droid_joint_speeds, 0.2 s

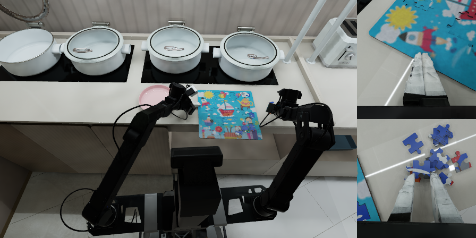R joints -19 112 -58 -7 -6 7, 418 -483 32, 60 -30 -74, -45 -89 0, 24. L joints -36 151 -118 -1 -26 17, 489 -102 14, 36 -79 -50, -91 -41 -1, 0. Camera -113 44 809, 54 -4 -84, -6 -100 0

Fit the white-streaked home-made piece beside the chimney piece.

[0.42, -0.38, 0.28, 0.09, 0.17, -0.21, 0.81, 0.00, 0.00, 0.00, 0.00, 0.00, 0.00, 1.00]
